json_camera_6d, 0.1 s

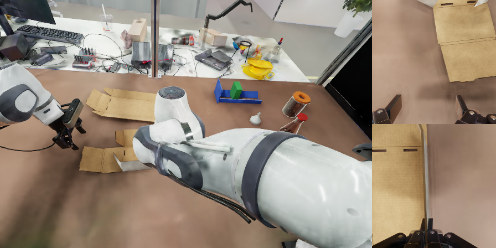R -82 148 732, -13 66 74, 14 75 -64, 4. L -445 69 770, 21 65 73, 3 74 -67, 81. Camera 717, 13 -63 -76
{"right": {"position": [-0.082, 0.148, 0.732], "rotation": [0.981, -0.024, 0.192, 0.144, 0.751, -0.645], "gripper": 0.004}, "left": {"position": [-0.445, 0.069, 0.770], "rotation": [0.977, -0.162, -0.136, 0.029, 0.738, -0.674], "gripper": 0.081}}

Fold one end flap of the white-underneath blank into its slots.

{"right": {"position": [-0.083, 0.148, 0.747], "rotation": [0.986, -0.002, 0.164, 0.105, 0.775, -0.624], "gripper": 0.000}, "left": {"position": [-0.437, 0.081, 0.781], "rotation": [0.960, -0.160, -0.230, -0.026, 0.767, -0.641], "gripper": 0.081}}
